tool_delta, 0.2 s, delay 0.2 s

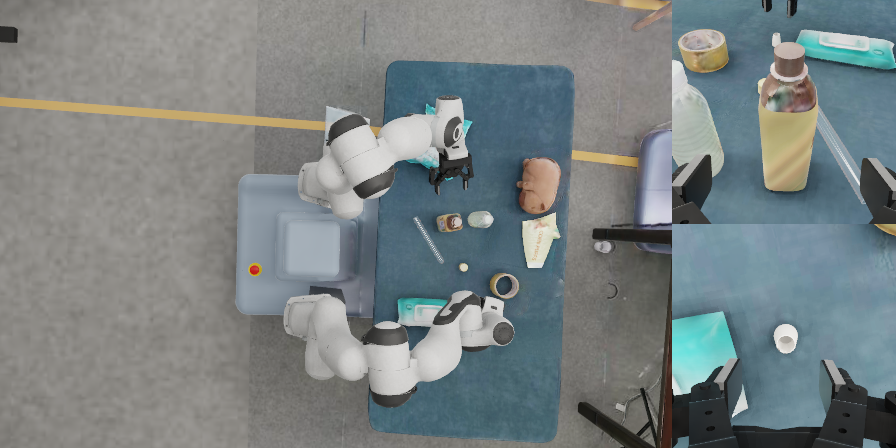R 548 1924 -336, 0 100 -1, 96 -1 -29, 47. L 446 1825 108, 16 53 -83, -98 0 -19, 85. Camera 2014, 3 100 0, 100 -3 0

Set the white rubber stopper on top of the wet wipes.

R507504546500501499501 L500500500500500500499
